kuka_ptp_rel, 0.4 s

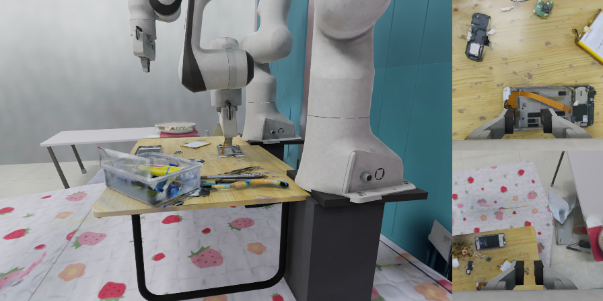R joints 19 -18 -28 -147 -11 130 49, 413 -319 265, -1 0 -100, -9 -100 0, 12. L joints -26 17 -23 -162 41 176 -39, 159 -53 38, -5 -4 -100, -10 -99 4, 31. Camera 297 720 198, -16 -96 -23, -99 17 0

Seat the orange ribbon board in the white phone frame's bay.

R: GRIP(15.0)
L: PTP_REL {A1 2.48, A2 -5.35, A3 -8.28, A4 -1.75, A5 -20.61, A6 -1.55, A7 14.54}
L: GRIP(32.2)
